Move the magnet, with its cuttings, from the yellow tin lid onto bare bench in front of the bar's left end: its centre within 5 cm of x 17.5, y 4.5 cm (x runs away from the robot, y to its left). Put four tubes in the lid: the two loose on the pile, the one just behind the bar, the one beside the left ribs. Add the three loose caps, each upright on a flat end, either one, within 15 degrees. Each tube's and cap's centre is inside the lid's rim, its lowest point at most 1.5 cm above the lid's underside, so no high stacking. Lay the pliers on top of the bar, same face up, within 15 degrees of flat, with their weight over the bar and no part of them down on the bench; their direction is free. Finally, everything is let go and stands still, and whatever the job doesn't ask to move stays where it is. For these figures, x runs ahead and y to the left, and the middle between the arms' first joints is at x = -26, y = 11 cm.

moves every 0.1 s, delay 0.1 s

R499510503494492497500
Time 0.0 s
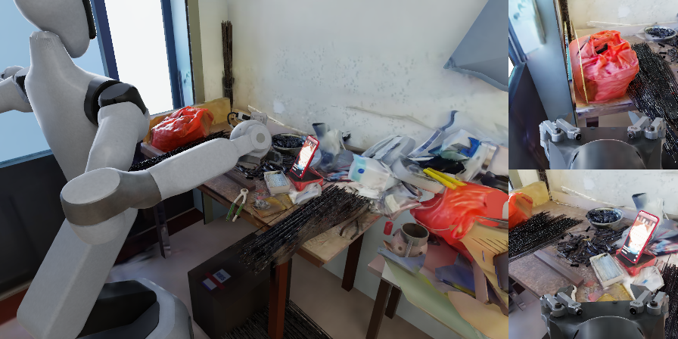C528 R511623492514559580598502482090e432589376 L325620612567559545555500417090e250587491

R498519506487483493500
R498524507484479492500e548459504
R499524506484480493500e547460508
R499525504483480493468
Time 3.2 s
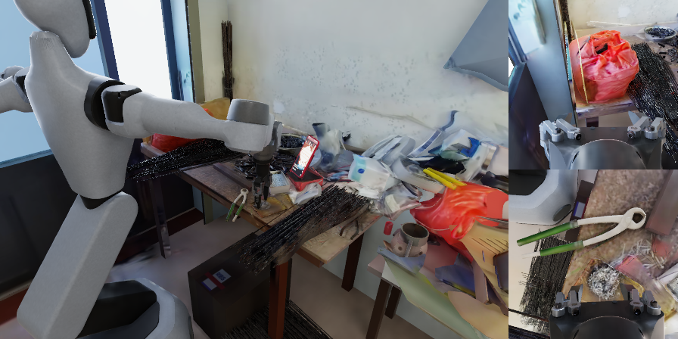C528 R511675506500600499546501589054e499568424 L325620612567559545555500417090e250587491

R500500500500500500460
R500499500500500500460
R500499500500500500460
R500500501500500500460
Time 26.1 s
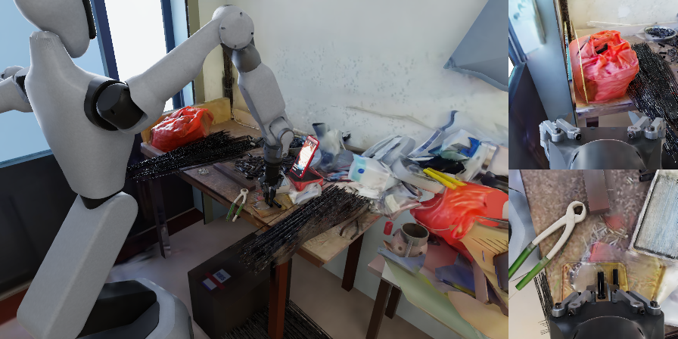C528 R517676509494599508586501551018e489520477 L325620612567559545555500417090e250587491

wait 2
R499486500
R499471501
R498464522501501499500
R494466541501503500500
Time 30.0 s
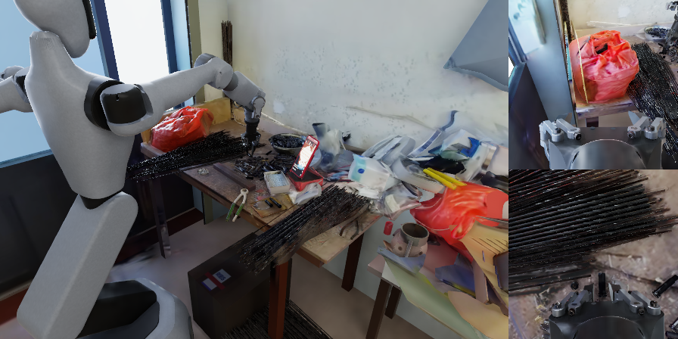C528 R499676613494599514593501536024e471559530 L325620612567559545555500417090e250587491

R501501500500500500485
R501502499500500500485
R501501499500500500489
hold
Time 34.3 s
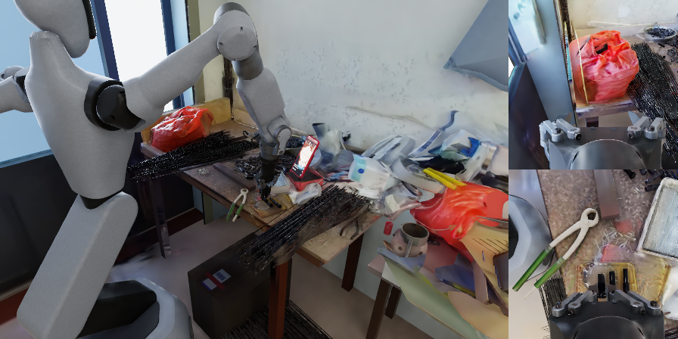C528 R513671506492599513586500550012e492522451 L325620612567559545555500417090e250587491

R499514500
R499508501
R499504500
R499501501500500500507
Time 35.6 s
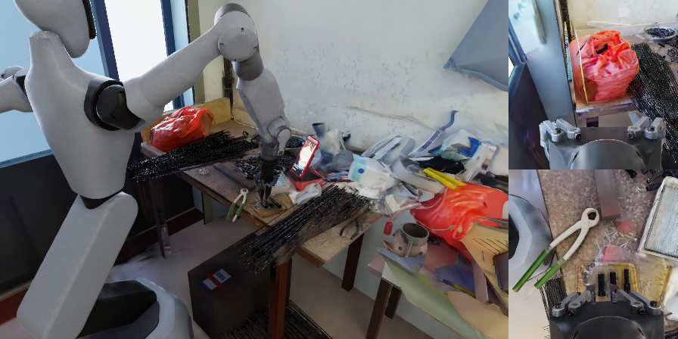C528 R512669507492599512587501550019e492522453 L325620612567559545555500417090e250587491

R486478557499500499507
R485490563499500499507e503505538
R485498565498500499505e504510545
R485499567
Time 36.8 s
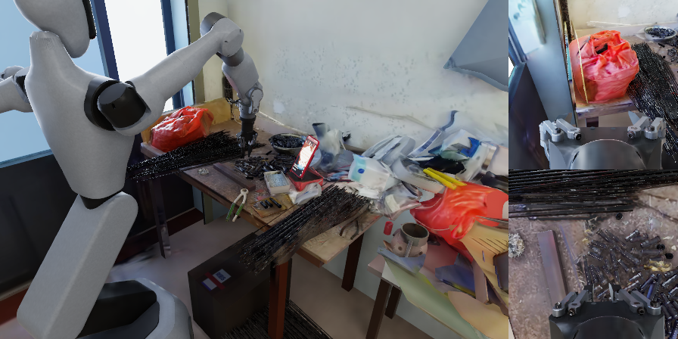C528 R494662580495600505587502549025e480530509 L325620612567559545555500417090e250587491

R488503566500501498500
R490506562
R492514543
R499519526
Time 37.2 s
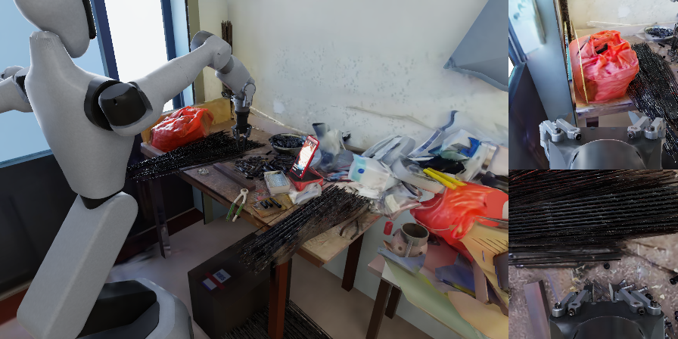C528 R489664604496600504588502548025e471543526 L325620612567559545555500417090e250587491

R502513509
R501504503
R502498502
R501498501
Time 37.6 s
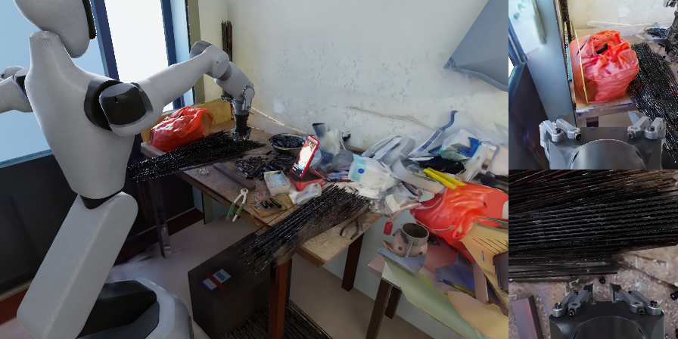C528 R489669608496600504588501548025e469549530 L325620612567559545555500417090e250587491

R501498501
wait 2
R501506500499500500500
R502513499
R501519499
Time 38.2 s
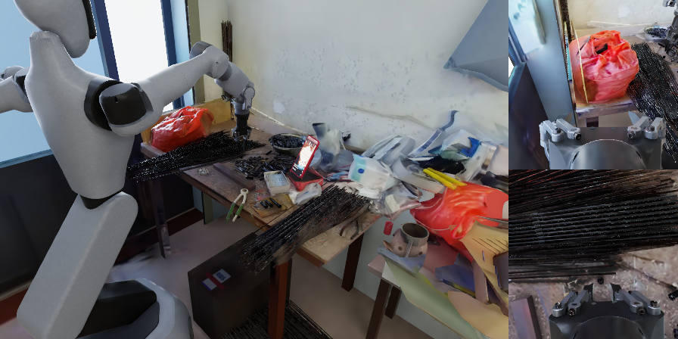C528 R489669609496600504588501548025e468550530 L325620612567559545555500417090e250587491

R501518499
R500513500
R500509500
R500505501
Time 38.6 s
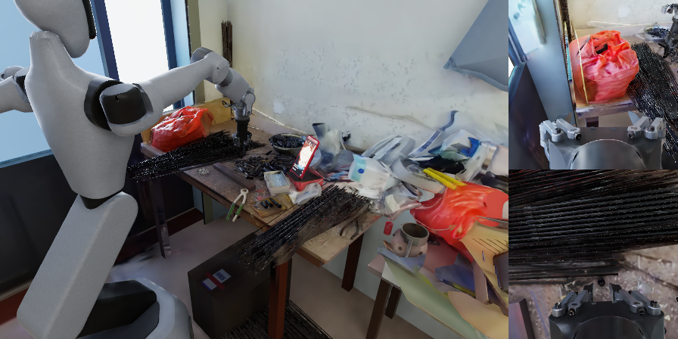C528 R489675608496600503588501548025e468555531 L325620612567559545555500417090e250587491

R500503501
R500502501500501499485
R499502500500501499485
R498502500500500500489
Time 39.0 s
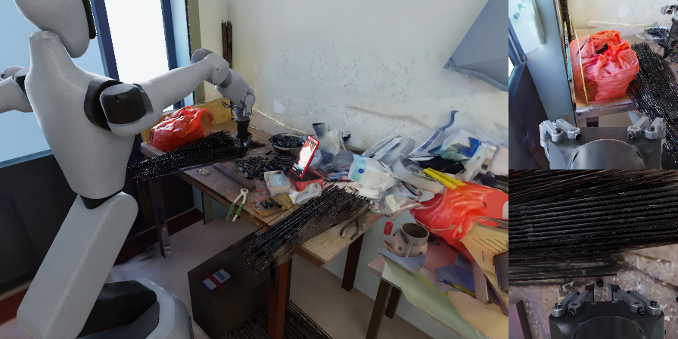C528 R490676608498600504588500547017e468556531 L325620612567559545555500417090e250587491

R498501499
hold
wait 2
R500485499
R500470498
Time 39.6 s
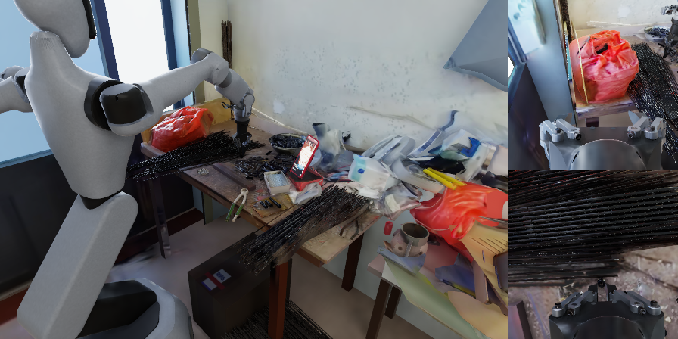C528 R489676608497600503588501547013e469554530 L325620612567559545555500417090e250587491

R509460480
R517462459
R520477439
R518490433500499501500
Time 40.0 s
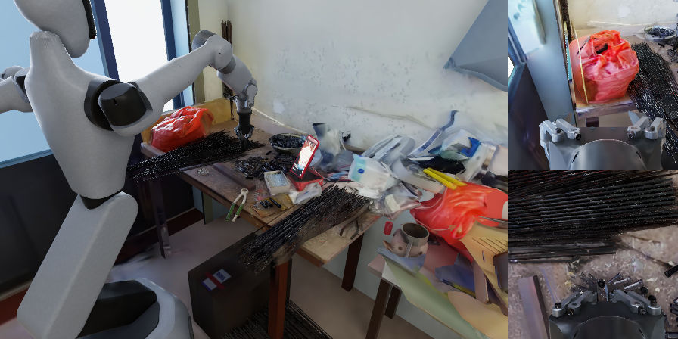C528 R494663598498600504588500547013e474539521 L325620612567559545555500417090e250587491

R517499428
R519499429
R519499430
R520499430499499500500
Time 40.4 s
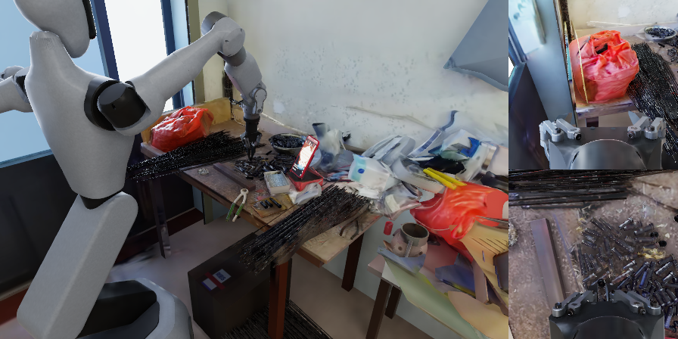C528 R501661570497600504588501548013e483527502 L325620612567559545555500417090e250587491

R520500430e508480457
R520499432e506482456
R521499430
R521499431
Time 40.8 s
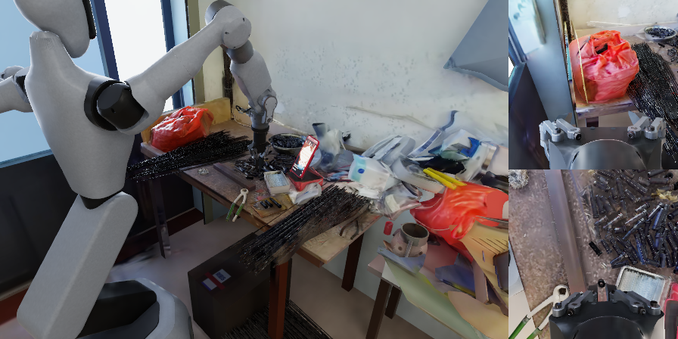C528 R509661543497600504587501549013e487520484 L325620612567559545555500417090e250587491

R520500432500500500500
R521500432
R520504435e504501448
R519507437e504505451
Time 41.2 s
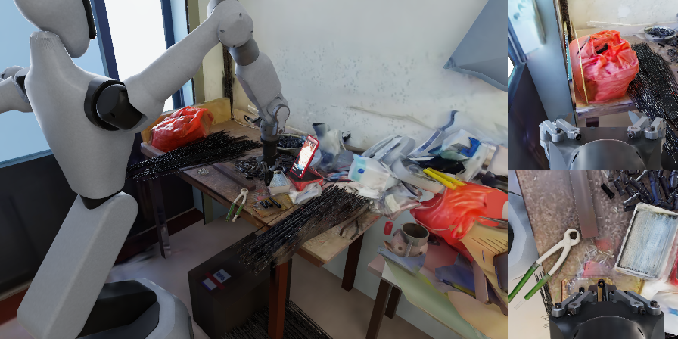C528 R519662512497600503587501550013e490517464 L325620612567559545555500417090e250587491

R511516458500500501500
R507523477
R505516492
R504505496
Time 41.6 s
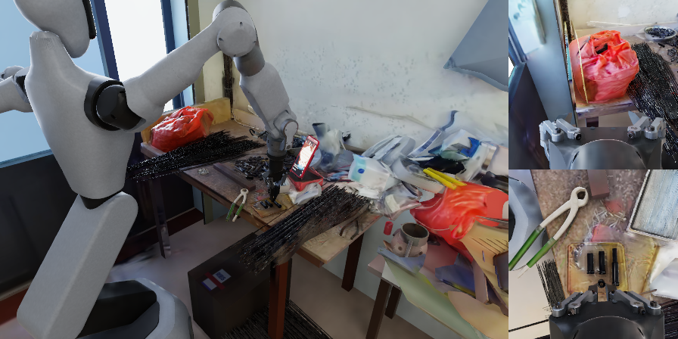C528 R521668500496600503586502550013e492520455 L325620612567559545555500417090e250587491

R504499501
R504499501
R504499501
R503499501
hold
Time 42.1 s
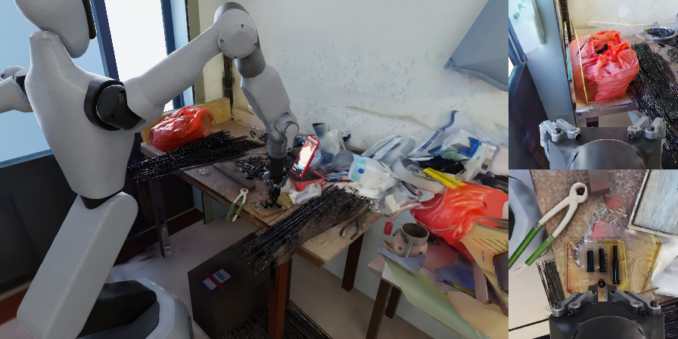C528 R521669500496600503587502550013e492521455 L325620612567559545555500417090e250587491

hold
R502508500
R502516500501500499500
R500518499
R498514499
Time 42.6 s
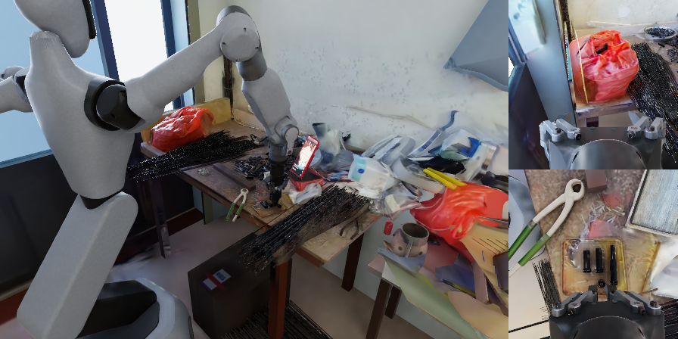C528 R522673500497600504587500550013e493523455 L325620612567559545555500417090e250587491

R500508500
R500504499
R500501500500500500507
R500501500500500500507
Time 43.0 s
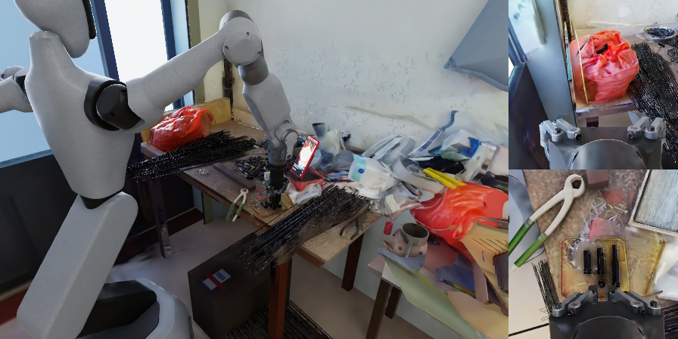C528 R522675500497600504587500550013e495525456 L325620612567559545555500417090e250587491

R499501499500500500505
hold
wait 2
R499484501500501500500
R500468503501503500500
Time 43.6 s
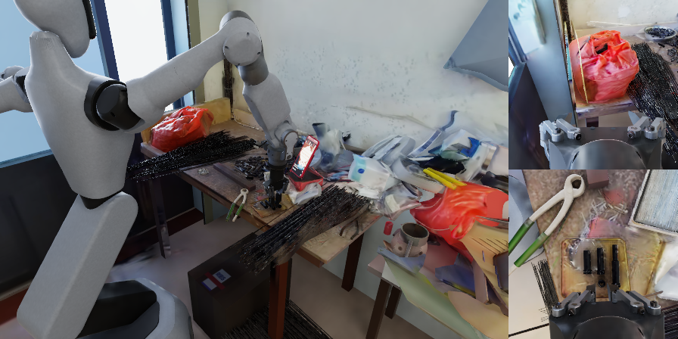C528 R522675500497600504587501550018e494525456 L325620612567559545555500417090e250587491

R500464529503509500500
R499469550504514500500
R498480567506516500500e504505514
R499491572506517500500e508511524
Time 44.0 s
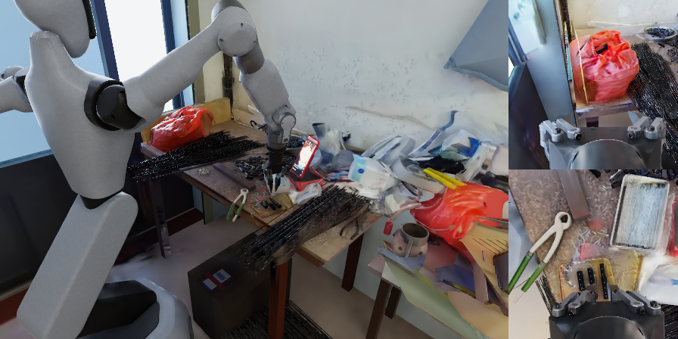C528 R522663513498600508593499536018e492520456 L325620612567559545555500417090e250587491

R497498572505517501500
R499499573505516500500
R499499574505516499500
R498500573505516500500e495507553
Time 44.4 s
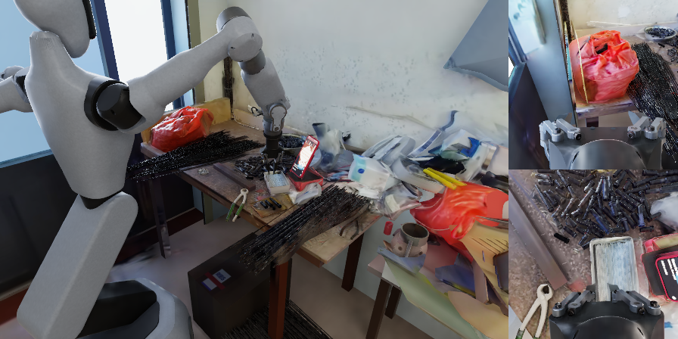C528 R521661542500599516599498510018e494525469 L325620612567559545555500417090e250587491

R498500574506516500500e490506557
R501500573505517499500
R500500571505517500500
R499500574505517500500
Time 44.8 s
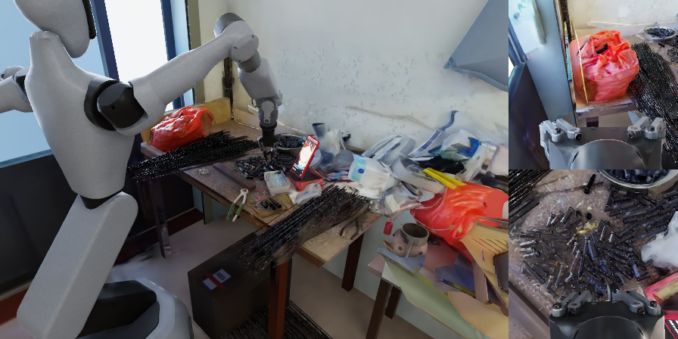C528 R520661575505597524598499482018e490531492 L325620612567559545555500417090e250587491

R499503571505516500500e480518554
R498506569505515500500e478522553
R503514546503511498500
R503522527502508499500
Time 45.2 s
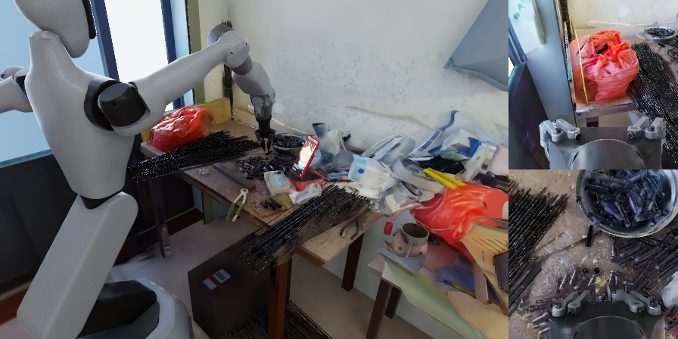C528 R519663598510596527593501463018e485537508 L325620612567559545555500417090e250587491

R501516511501504500500
R499505505
R501498503
R500498503
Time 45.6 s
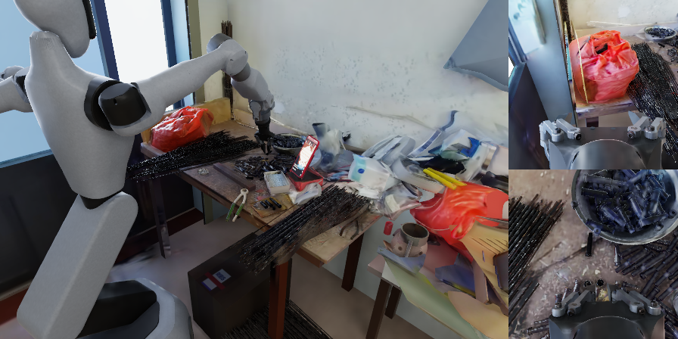C528 R520668602512595528591501458018e484543513 L325620612567559545555500417090e250587491

R500498503
R500498502
hold
hold
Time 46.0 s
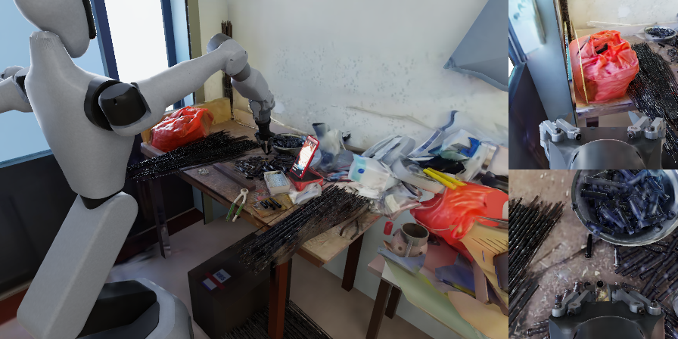C528 R520668602512595528591501458018e484544513 L325620612567559545555500417090e250587491

R499507501
R498514502
R497520500
R498519499
R500514499e506513498
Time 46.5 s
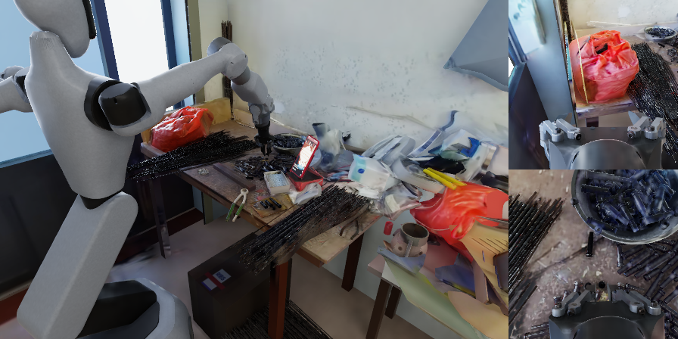C528 R520673603512595528591501458018e484546514 L325620612567559545555500417090e250587491

R500510500e506511497
R500506499
R501504499
R501502498500500500491
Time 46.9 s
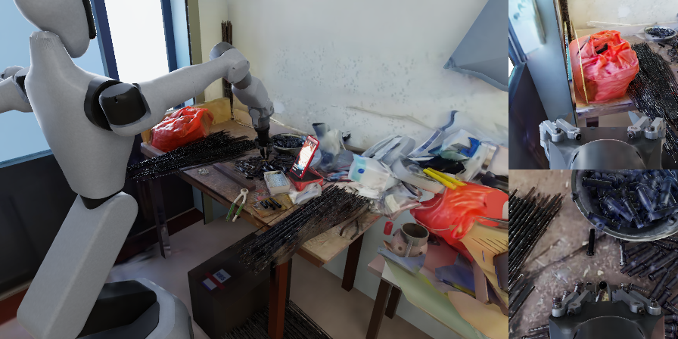C528 R519676603512595528591501458018e485549514 L325620612567559545555500417090e250587491

R501502498500500500491
R501502498500500500494
R500502498
R500502498
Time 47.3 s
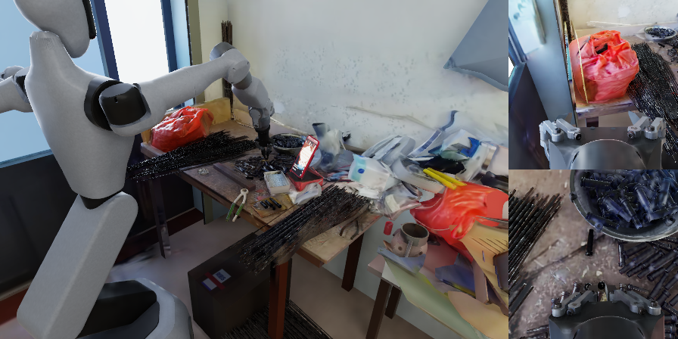C528 R520676603512595529591501458012e486549513 L325620612567559545555500417090e250587491

R499502499
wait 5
R499487499
R500472498499499500500
R502460482500493500500
R504458465502487499500
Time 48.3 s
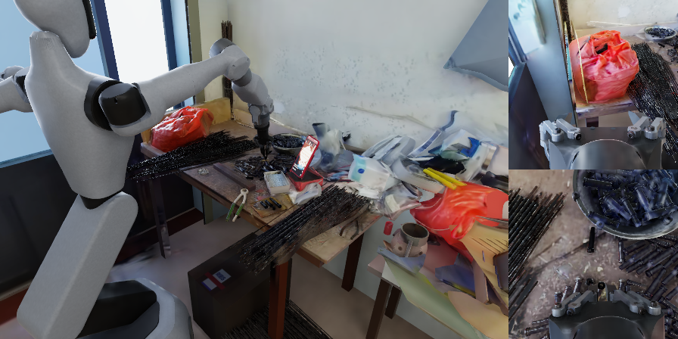C528 R518671601511595528592501461012e486545510 L325620612567559545555500417090e250587491

R503474443501485500500
R498487437500485500500e508465454
R497495432499485501500e505470457
R498496432499484500500
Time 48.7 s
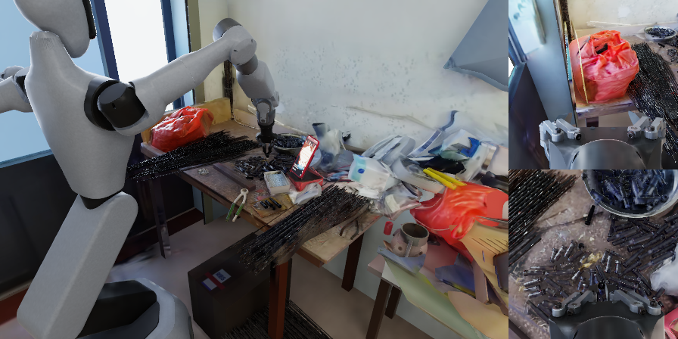C528 R519662580505595531598501482012e491531492 L325620612567559545555500417090e250587491

R501497432500485500500
R499497433500485501500
R499497434500485500500
R500497435500485500500
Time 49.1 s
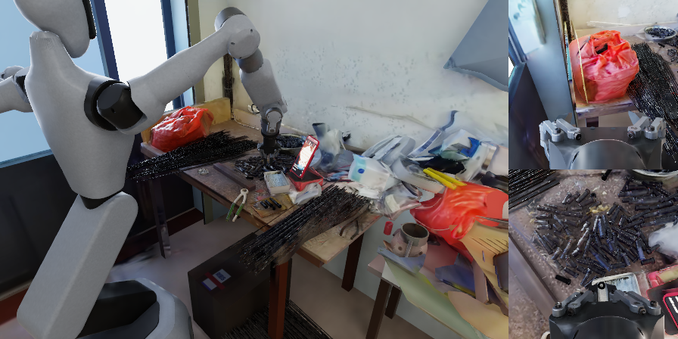C528 R518662552497595530600501506012e493524473 L325620612567559545555500417090e250587491

R499497434500485501500
R502497434501486500500e498497446
R502497434501486500500e496499446
R500498436501486500500
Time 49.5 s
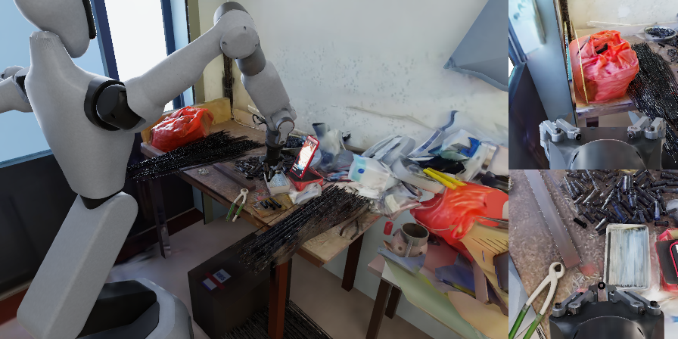C528 R518662525490595529596501529012e492521455 L325620612567559545555500417090e250587491

R502502440500486500500
R502507441500487500500
R503515460500491500500e501509480
R503521479500495500500e507516488
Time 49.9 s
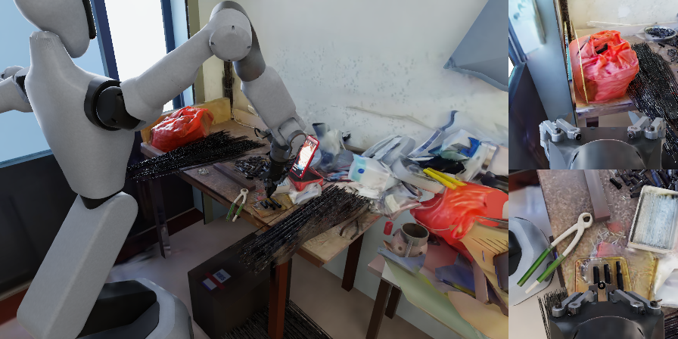C528 R517665501484595526588501548012e490521442 L325620612567559545555500417090e250587491

R504512495
R505503500
R506497503
R505498502
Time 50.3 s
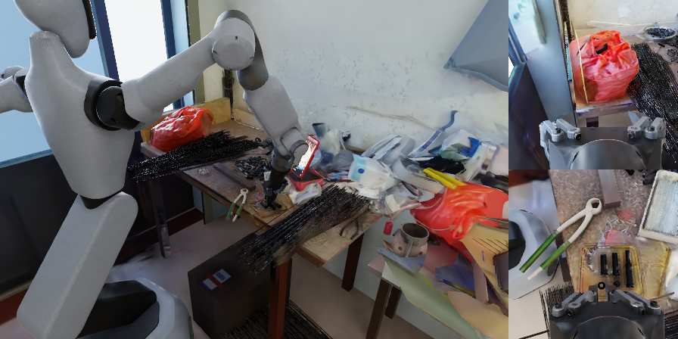C528 R516669497482595526586502551012e492525440 L325620612567559545555500417090e250587491

R505498501
R504498501
R503498501
R503499501
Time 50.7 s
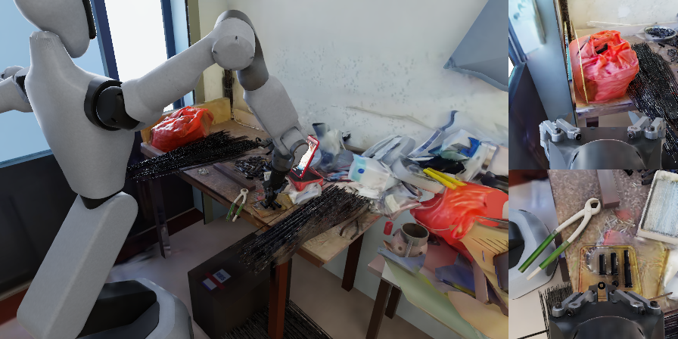C528 R517669498483595526586502551012e492525440 L325620612567559545555500417090e250587491

R502499500
hold
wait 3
R499509500500501499500
R498517500
